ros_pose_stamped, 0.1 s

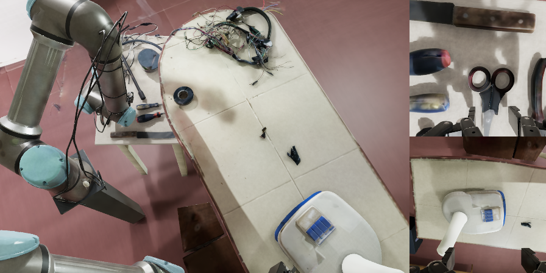R 372 -333 434, 49 -2 -87, 0 100 -2, 87. L 282 564 -268, 0 -1 -100, -91 41 0, 47. Camera 250 -163 1149, 18 27 -95, 83 -55 0
right_pose: {position: {x: 0.3715, y: -0.3331, z: 0.4336}, orientation: {x: -0.002, y: 0.967, z: -0.011, w: 0.255}}
right_gripper: {position: 0.0873}
left_pose: {position: {x: 0.2822, y: 0.5643, z: -0.2681}, orientation: {x: 0.541, y: -0.841, z: 0.002, w: 0.002}}
left_gripper: {position: 0.0468}

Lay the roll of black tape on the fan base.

right_gripper: {position: 0.0875}
left_pose: {position: {x: 0.2825, y: 0.5644, z: -0.2443}, orientation: {x: 0.541, y: -0.841, z: 0.002, w: 0.001}}
left_gripper: {position: 0.0871}
